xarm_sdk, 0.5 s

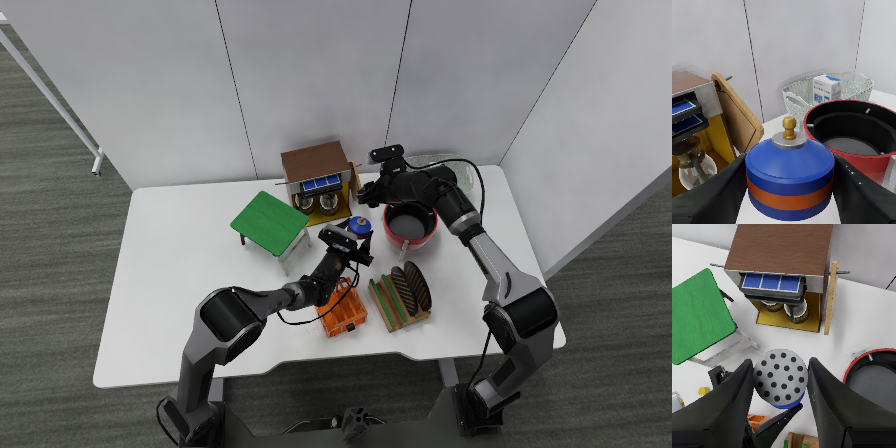R 423 -88 293, 51 41 -76, 43 -88 -20, 37. L 401 -67 159, 81 -54 -22, -56 -82 -8, 58. Camera -97 25 1035, 51 -4 -86, -6 -100 0
right.set_servo_cartesian([422.6, -88.3, 293.0, -165.4, -38.6, 16.6])
right.set_gripper_position(319)
left.set_servo_cartesian([401.3, -66.9, 159.3, -160.6, -76.4, -53.4])
left.set_gripper_position(493)

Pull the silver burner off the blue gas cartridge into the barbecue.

right.set_servo_cartesian([412.6, -87.9, 286.0, -171.4, -37.9, 21.4])
right.set_gripper_position(0)
left.set_servo_cartesian([405.7, -72.1, 193.5, -151.4, -81.6, -62.1])
left.set_gripper_position(147)
